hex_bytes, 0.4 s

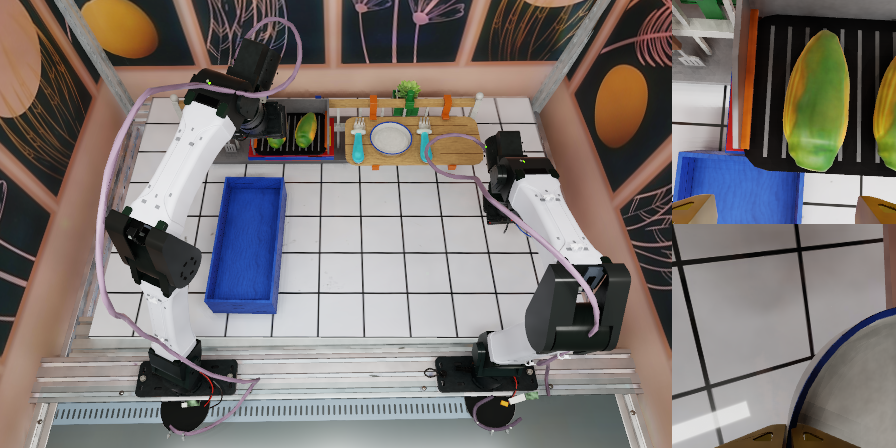R 371 802 463, 42 88 21, 90 -41 -13, 3. L -152 671 594, -1 84 54, 100 -2 5, 48. Camera 945, 0 88 48, 100 0 0

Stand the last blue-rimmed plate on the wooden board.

ACB7025A38D49724E4FFF800800800800800800791
